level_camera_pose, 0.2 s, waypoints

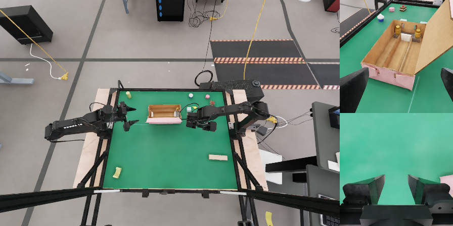R 192 951 318, 0 100 -1, -98 0 19, 45. L -227 873 383, 86 42 29, 31 0 -95, 79. Camera 1027, -1 91 41, 100 1 0
R548738330500600499402500519045 L443718346586542529531500405079

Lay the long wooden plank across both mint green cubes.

R556737318500600499416500446045 L443718346586541529532500405079
